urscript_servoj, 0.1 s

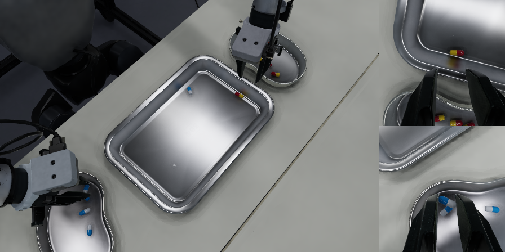R joints -18 -68 8 -20 33 54 48, 261 -183 46, 35 51 -79, 80 -60 -3, 17. L joints -68 61 -57 19 -19 28 -67, 342 171 53, 17 -37 -91, -97 -22 -9, 29. Camera 483 -172 549, -29 33 -90, 77 64 -1
servoj([-0.3120, -1.1782, 0.1316, -0.3577, 0.5706, 0.9464, 0.8394]) # right
rq_move(202) # right
servoj([-1.1938, 1.0706, -1.0028, 0.3396, -0.3333, 0.4928, -1.1627]) # left
rq_move(165) # left

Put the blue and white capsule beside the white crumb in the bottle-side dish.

servoj([-0.2658, -1.2170, 0.0888, -0.3266, 0.5629, 0.8914, 0.8711]) # right
rq_move(222) # right
servoj([-1.2053, 1.0513, -1.0265, 0.3272, -0.3004, 0.4874, -1.1598]) # left
